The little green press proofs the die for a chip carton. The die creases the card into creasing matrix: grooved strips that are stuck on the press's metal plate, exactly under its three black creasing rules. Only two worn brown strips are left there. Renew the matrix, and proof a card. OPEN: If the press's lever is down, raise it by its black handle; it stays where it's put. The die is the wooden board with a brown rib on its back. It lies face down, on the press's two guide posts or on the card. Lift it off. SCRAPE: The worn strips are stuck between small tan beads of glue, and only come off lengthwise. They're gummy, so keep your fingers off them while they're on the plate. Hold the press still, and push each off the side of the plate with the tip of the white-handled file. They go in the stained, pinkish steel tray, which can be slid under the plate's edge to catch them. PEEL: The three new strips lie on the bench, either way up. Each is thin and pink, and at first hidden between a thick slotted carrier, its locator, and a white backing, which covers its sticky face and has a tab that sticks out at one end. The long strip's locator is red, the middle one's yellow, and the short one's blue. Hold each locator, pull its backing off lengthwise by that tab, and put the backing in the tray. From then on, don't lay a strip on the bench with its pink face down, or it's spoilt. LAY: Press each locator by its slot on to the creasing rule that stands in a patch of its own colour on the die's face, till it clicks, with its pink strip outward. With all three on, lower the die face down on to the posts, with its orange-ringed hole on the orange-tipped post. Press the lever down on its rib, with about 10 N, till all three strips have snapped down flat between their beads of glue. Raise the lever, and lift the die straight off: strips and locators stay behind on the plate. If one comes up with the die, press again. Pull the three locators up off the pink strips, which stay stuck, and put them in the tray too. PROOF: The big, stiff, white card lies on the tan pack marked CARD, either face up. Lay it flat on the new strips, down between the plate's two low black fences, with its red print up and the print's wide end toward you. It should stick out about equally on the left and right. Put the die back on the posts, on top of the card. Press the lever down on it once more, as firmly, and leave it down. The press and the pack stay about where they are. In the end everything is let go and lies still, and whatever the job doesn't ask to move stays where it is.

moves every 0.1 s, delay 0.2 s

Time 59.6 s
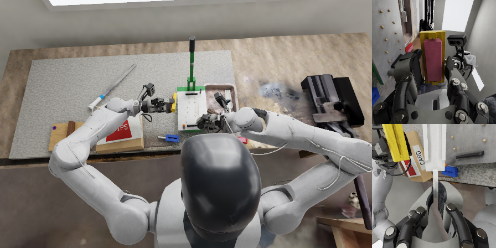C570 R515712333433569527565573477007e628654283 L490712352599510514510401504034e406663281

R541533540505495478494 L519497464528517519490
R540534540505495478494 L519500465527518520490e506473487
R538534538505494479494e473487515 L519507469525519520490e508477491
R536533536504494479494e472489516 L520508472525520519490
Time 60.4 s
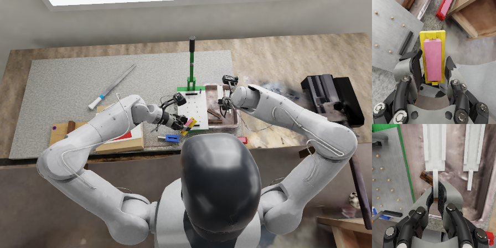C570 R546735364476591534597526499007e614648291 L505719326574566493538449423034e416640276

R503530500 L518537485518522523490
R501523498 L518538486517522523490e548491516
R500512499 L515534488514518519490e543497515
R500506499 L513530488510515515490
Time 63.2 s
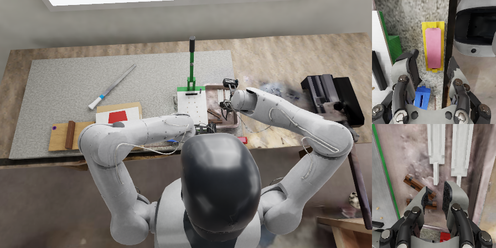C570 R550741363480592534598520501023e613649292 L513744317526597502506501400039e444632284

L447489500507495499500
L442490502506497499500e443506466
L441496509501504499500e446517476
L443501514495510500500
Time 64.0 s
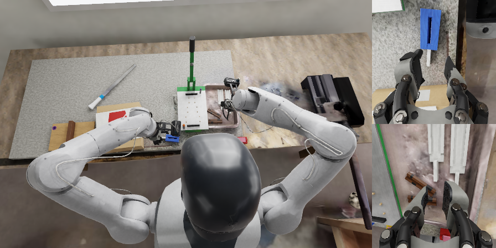C570 R551739363480592534598521501023e614648291 L474739321526596505498506400033e415635267

L494501504
L499500502
hold
hold
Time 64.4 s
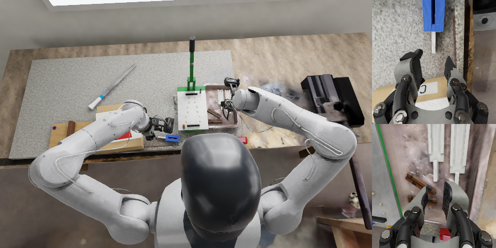C570 R551738363480592534598521501023e614648291 L465741325525597498490500400033e412639270

L503507500
L505515500
L506523498499501500500
L507527498
L505521498
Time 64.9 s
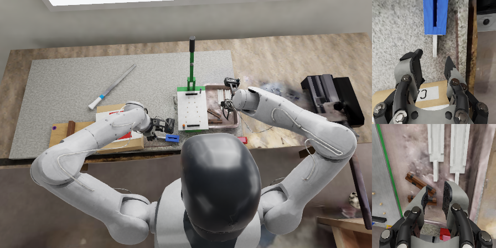C570 R551738363480592534598521501023e614648291 L466745325526597499491501400033e412641272

L504514498
L503506500500500500467
L501501500500500500467
L500499500500500500481
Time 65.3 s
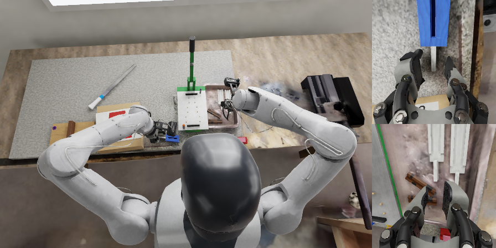C570 R551738363480592534598521501023e614648291 L468752325525597498490500401026e413644276

L500499500500500500494
L500499500500500500494
L500499500500500500494
R494492496499501508533 L500486500
R487483492498503517533 L500473500
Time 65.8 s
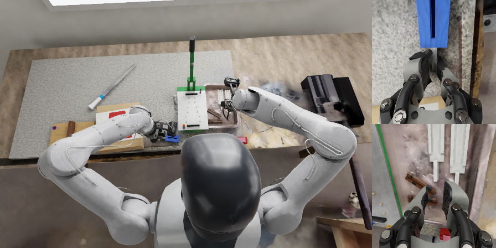C570 R551738363480592534598521501023e615648290 L468752325525597498490500401006e413643276

R478470486496504529520 L505462501494495494495
R470461482495505538505 L509457498487489488494
R470460482495506541500 L511455500482483483495
R471465481495506540500 L513455498477480480495
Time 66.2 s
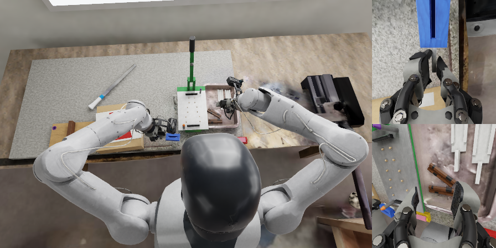C570 R543729358453583531586550495055e624653285 L471741323532594490494492400006e413641273

R471471479494506540500 L513457500475478480495
R471474479494506540500 L520453496472477475495e470534495
R475481480494505536500 L523456499471476475495e481523497
R477486482494504531500 L523462501471475477495
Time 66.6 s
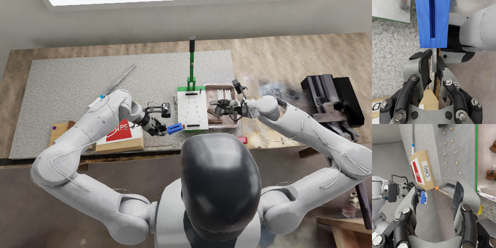C570 R529712351416544532541590485056e637666278 L476723321561576476515459410006e408645271

R484493487495503521500 L523474505472477482495
R489499490497501513500 L525481506472477484495e488520497
R495500495498501506500 L528488508471477485495e487521498
R498503497 L531488510471477484495
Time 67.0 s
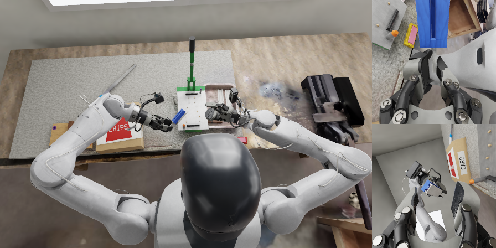C570 R522705345407510535502597478056e640675277 L487709322589541480524421443006e403651269

R499501499 L533494512471477487495
L533498514470477488495
L530500512473480489495
L528500509476483490495
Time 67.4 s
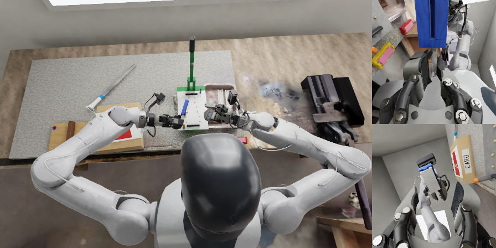C570 R521705344407508535499597476056e640676277 L500704329599516502516402490006e400657269

L520500506483489493495
L513501501490494497495
L506500501496497499495
L503499499
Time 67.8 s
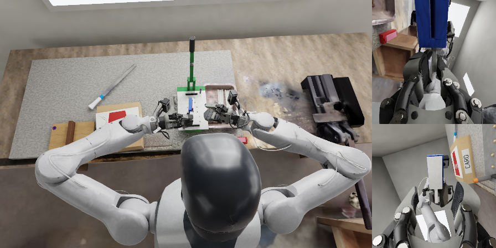C570 R521705344407508535499597476056e640676277 L510704333597507521502403522006e401659272

hold
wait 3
R490501504500498499500
R480501508500497498500
R475502510500498498500
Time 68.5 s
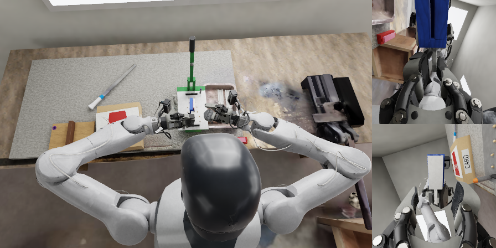C570 R520705344407508535499597476056e639676279 L511704333597507522501403524006e401658272

R473503510
R478503507
R483502505
R492501504500499499466
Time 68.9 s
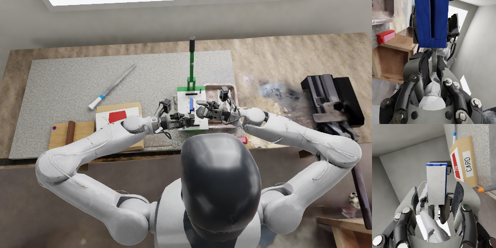C570 R511706348406510533501597476056e633673287 L511704333597507522501403524006e401658272

R498501502500499500466
R501500501500500500478
R501500501500500500488
R501500501500500500488
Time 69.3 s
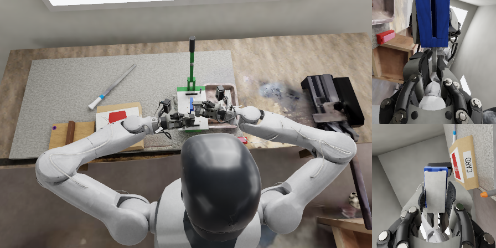C570 R507706349406510532502597475034e630672290 L511704333597507522501403524006e401658272

R501500501500500500488
R501501504 L500500497
R501501507 L500499494
R501504517 L500496484
R502506526 L500494475
R501507527 L500494474
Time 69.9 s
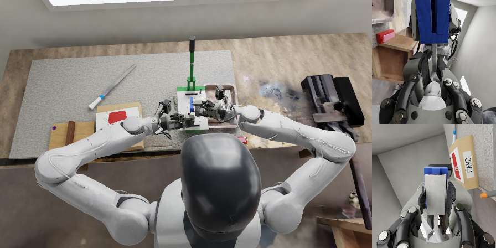C570 R507707350406510531502597475034e629673291 L511703331597507523501403524006e400658271

R500506522 L499494479
R499503512 L499497489
R500501504 L500499497
hold
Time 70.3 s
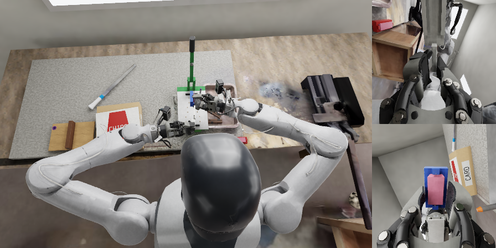C570 R508709359406510532502597475034e626674295 L511701322597507522501403524006e397659265

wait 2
R511500497503500497490
R521502494505500495490
R540502489508501491490
R554504484511501487490
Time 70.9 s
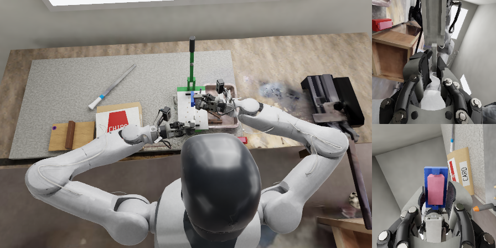C570 R510710359406512532505597478034e628673292 L511701322597507522501403524006e396658264

R561501483513501487490 L505504502505500505495
R561500481513501488490 L510508505510500510495
R561499480512501489490 L519514507518501518495
R561499480512502489490 L526518510524501525495
